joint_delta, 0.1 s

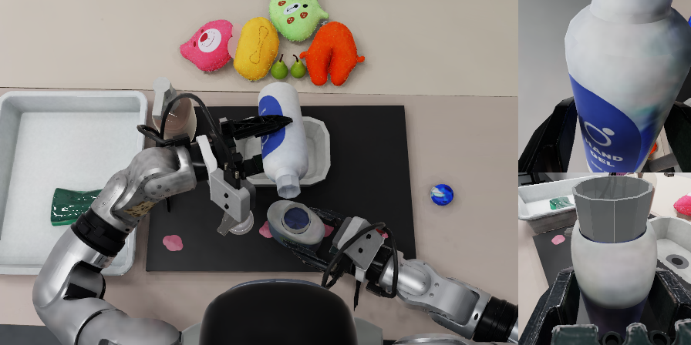R joints 1 -72 43 -43 39 -4 2, 188 -17 89, 45 87 -23, 89 -46 -1, 45. L joints -35 48 -29 -13 4 -24 -31, 283 2 180, 31 -94 -10, -37 -2 -93, 54. Camera 3 3 849, 33 4 -94, 2 -100 -4

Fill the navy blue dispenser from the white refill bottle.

R500500500500500500500483 L624623614281319770510483
